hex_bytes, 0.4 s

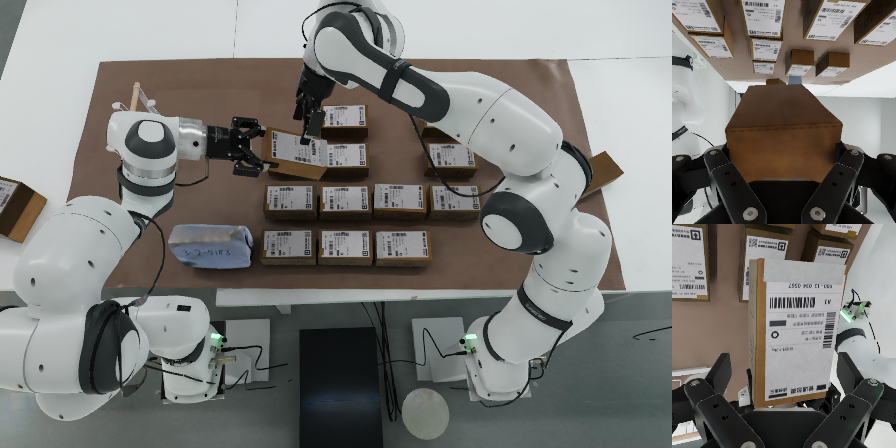R -92 824 557, -34 87 -35, 22 -28 -93, 88. L -150 858 531, 92 39 11, -12 1 99, 81. Camera 1135, -1 93 37, 100 1 0

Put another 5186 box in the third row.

7F27EA8B07D879687100080B7FA80480080080086D
